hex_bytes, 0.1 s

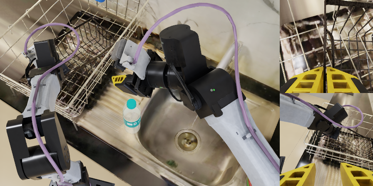R -48 519 335, -83 44 34, 28 -19 94, 30. L -318 782 512, -35 75 57, 74 -14 65, 3. Camera 922, 0 88 47, 100 0 0

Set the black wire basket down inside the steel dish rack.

800800800800800800AAB80D8027FE7F88147FCABC
